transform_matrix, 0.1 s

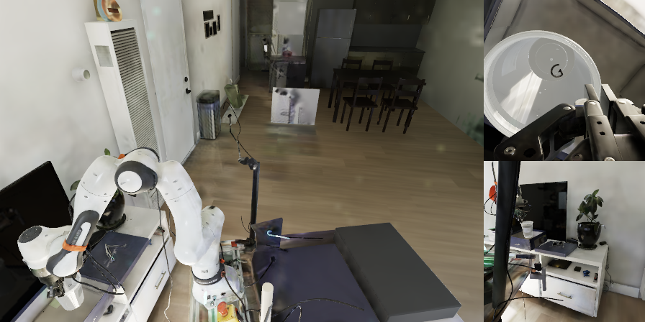R 574 -1 746, 7 -3 -100, -19 98 -4, 9. Camera -61 712 1743, -11 -85 -52, -99 13 0
matrix: -0.979 -0.191 0.067 0.574 -0.194 0.981 -0.028 -0.001 -0.060 -0.040 -0.997 0.746; gripper: 0.009

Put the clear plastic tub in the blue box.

matrix: -0.975 -0.201 0.096 0.586 -0.204 0.979 -0.028 -0.001 -0.089 -0.047 -0.995 0.688; gripper: 0.000
